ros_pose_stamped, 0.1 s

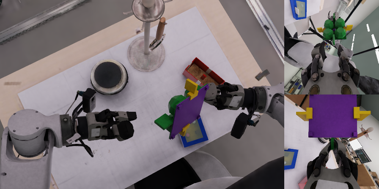R 273 -203 234, 51 86 4, 52 -34 78, 8. L 294 19 315, -31 -91 -29, 42 -40 81, 36. Camera 230 20 1024, 16 -8 -98, -46 -89 0
right_pose: {position: {x: 0.2731, y: -0.2026, z: 0.2340}, orientation: {x: -0.394, y: -0.571, z: -0.719, w: 0.046}}
right_gripper: {position: 0.0085}
left_pose: {position: {x: 0.2939, y: 0.0185, z: 0.3151}, orientation: {x: 0.797, y: 0.091, z: -0.257, w: 0.539}}
left_gripper: {position: 0.0365}

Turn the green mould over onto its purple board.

right_pose: {position: {x: 0.2731, y: -0.2026, z: 0.2340}, orientation: {x: -0.393, y: -0.571, z: -0.719, w: 0.046}}
right_gripper: {position: 0.0000}
left_pose: {position: {x: 0.2846, y: 0.0087, z: 0.3153}, orientation: {x: 0.783, y: 0.098, z: -0.282, w: 0.545}}
left_gripper: {position: 0.0360}
